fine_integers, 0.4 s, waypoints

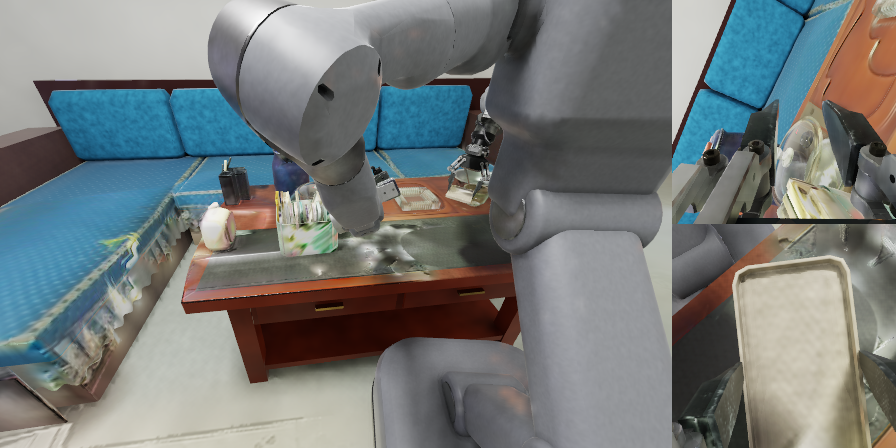R 314 34 187, -39 29 -87, 46 88 9, 73. L 280 353 240, 99 -6 -15, -16 -46 -87, 29. Camera -485 389 550, 85 5 -53, 6 -100 0
31416,3448,18734,-6052,-25924,-2764,7339,27956,35342,23959,-16775,10752,-14927,2865

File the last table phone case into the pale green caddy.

31864,7476,22041,-4264,-26003,-2932,6032,26877,24501,22886,-11535,17312,-15340,2708
